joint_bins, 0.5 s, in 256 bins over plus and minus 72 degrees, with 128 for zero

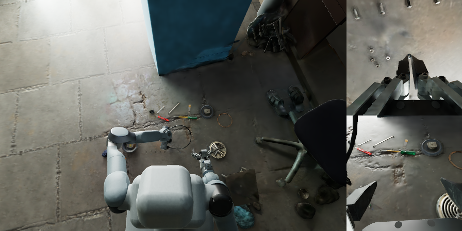R joints -115 72 28 122 11 -13 3, 296 -216 228, 80 11 -59, 14 -99 2, 101. L joints 5 -73 85 -74 45 -19 49, 363 41 30, 1 0 -100, 17 99 0, 6. Camera 77 -24 1554, 33 0 -94, 0 -100 0

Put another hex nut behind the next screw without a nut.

128 128 128 128 128 128 128 255 129 142 133 111 134 136 127 4
